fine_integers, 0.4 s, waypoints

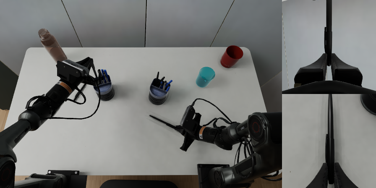R 199 -178 36, 34 53 -78, 87 -49 4, 7. L 412 170 256, 86 -46 -22, 47 88 -1, 7. Camera 11 -8 863, 40 -1 -92, -3 -100 0
19906,-17827,3609,-23310,-13817,-8546,744,41215,16979,25572,4339,17517,-3600,657

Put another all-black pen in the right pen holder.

22076,-17261,6351,-22397,-17805,-9640,0,41089,16923,20275,4343,17723,-3448,0
